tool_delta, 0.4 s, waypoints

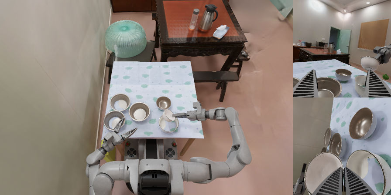R 200 1216 574, -84 51 20, 53 84 9, 4. L -131 1163 488, 66 -1 75, 75 -13 -65, 119. Camera 1375, -1 85 52, 100 1 0

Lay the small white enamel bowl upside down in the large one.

R452419569538499537496 L502538536463524485500
